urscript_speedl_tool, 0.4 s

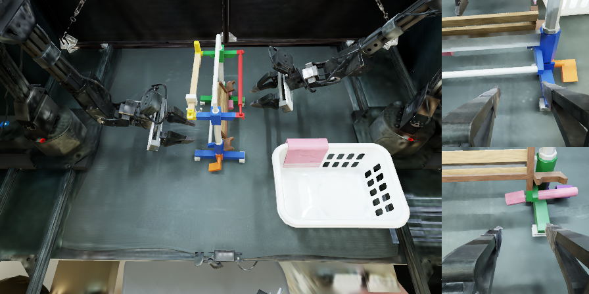R 84 605 513, -88 48 6, 6 -2 100, 42. L -94 607 396, 94 35 -2, -3 2 -100, 42. Camera 674, -2 87 50, 100 2 0

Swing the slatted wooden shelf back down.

speedl(in_tool([0.070, -0.088, -0.007, 0.03, 0.16, 0.00]), a=5) # right
rq_move(94) # right
speedl(in_tool([0.061, -0.078, 0.021, -0.03, 0.36, 0.00]), a=5) # left
rq_move(95) # left
